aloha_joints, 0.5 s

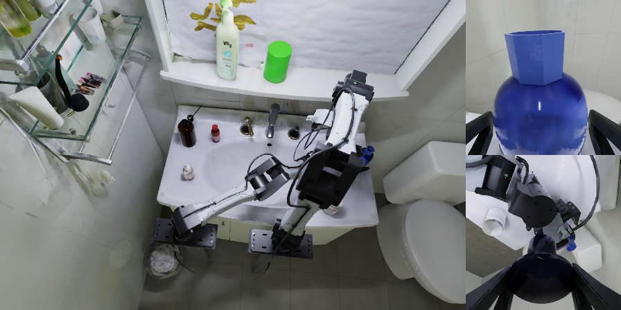R joints -20 99 94 -74 16 -87, 319 -322 311, 7 -32 -95, 90 -38 20, 56. L joints -55 185 146 37 23 2, 369 -485 108, 21 -98 -3, -98 -20 -2, 92. Camera -174 -3 1031, 48 3 -88, 10 -100 2
[-0.959, 3.230, 2.548, 0.644, 0.402, 0.035, 0.94, -0.345, 1.731, 1.636, -1.291, 0.271, -1.521, 0.57]

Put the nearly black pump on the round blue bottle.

[-0.957, 3.247, 2.547, 0.643, 0.395, 0.027, 0.95, -0.345, 1.731, 1.636, -1.291, 0.271, -1.521, 0.19]
